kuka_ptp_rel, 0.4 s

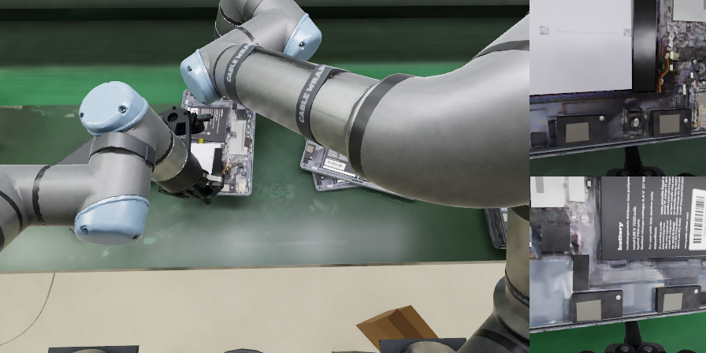R joints -52 -125 -86 -49 101 -138, 621 78 66, 2 25 -97, 6 97 25, 0. L joints -91 -84 -137 -50 75 2, 343 99 67, -2 -26 -97, -5 -97 26, 0. Camera 80 -4 747, 41 -2 -91, -2 -100 1

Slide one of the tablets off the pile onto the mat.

R: PTP_REL {A1 -0.45, A2 -1.24, A3 1.18, A4 -0.92, A5 1.14, A6 -5.18}
L: PTP_REL {A1 -3.62, A2 -2.63, A3 0.31, A4 4.13, A5 0.45, A6 -8.15}
L: GRIP(0.2)
